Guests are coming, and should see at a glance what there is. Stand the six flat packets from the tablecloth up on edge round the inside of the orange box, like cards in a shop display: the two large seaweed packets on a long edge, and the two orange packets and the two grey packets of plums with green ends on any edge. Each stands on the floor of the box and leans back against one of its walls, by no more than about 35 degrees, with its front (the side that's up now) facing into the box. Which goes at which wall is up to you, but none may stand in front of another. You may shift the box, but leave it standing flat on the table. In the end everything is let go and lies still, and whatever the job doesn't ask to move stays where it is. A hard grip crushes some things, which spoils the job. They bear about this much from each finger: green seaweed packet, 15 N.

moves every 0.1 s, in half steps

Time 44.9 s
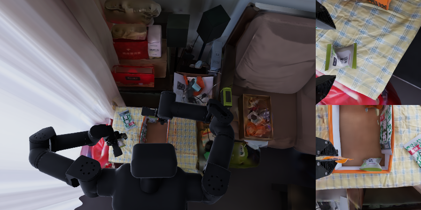C571 R509812333499600507516493598007e572723306 L435840303503600499408503461087e372722275

R505498509504500496493e491476511 L482508498499502508500
R503498510e497482506 L490504501
R508496515 L492502503
R505496511 L492502503
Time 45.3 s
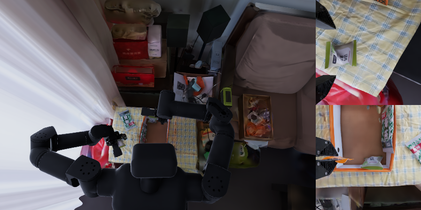C571 R510812334500600508516492598007e571721307 L434841303502600499408501462087e373723275

R500498504 L490502503
L490502503
L494500501
L496500500
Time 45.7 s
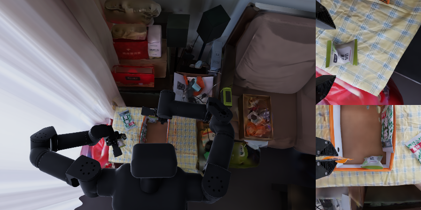C571 R510812335500600508516492598007e571721307 L434841303501600499408500461087e373723275

hold
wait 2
R500512500 L498508500
R500526500 L498516500
R502556496 L502532500500504500500
